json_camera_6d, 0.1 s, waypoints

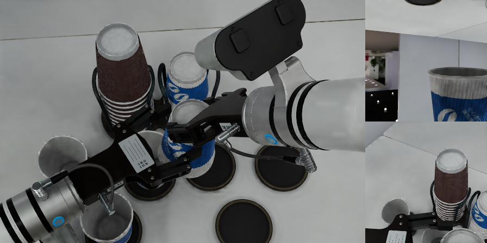R 15 -5 591, -48 0 88, 76 -51 41, 55. L -8 15 598, 84 -47 26, -54 -75 40, 63. Camera 782, 0 -47 -88
{"right": {"position": [0.015, -0.005, 0.591], "rotation": [-0.450, -0.860, -0.241, 0.756, -0.511, 0.409], "gripper": 0.055}, "left": {"position": [-0.008, 0.015, 0.598], "rotation": [-0.003, 0.473, 0.881, -0.536, -0.745, 0.397], "gripper": 0.063}}

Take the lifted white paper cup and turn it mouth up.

{"right": {"position": [0.015, -0.006, 0.591], "rotation": [-0.452, -0.859, -0.241, 0.759, -0.512, 0.402], "gripper": 0.052}, "left": {"position": [0.008, 0.006, 0.603], "rotation": [-0.007, 0.466, 0.885, -0.534, -0.749, 0.391], "gripper": 0.063}}
